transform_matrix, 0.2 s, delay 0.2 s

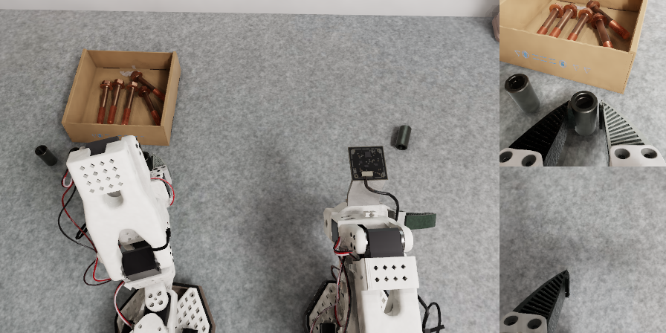R 119 -118 45, 48 3 -88, 2 -100 -2, 111. L 205 164 27, 85 24 -47, 28 -96 2, 19. Camera -64 5 566, 44 2 -90, 1 -100 -2
right matrix: 0.876 0.018 0.482 0.119 0.004 -1.000 0.029 -0.118 0.482 -0.024 -0.876 0.045; gripper: 0.111
left matrix: 0.448 0.280 0.849 0.205 0.148 -0.960 0.238 0.164 0.882 0.019 -0.471 0.027; gripper: 0.019

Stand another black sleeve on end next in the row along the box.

left matrix: 0.442 0.279 0.853 0.206 0.136 -0.960 0.244 0.165 0.887 0.008 -0.462 0.027; gripper: 0.007
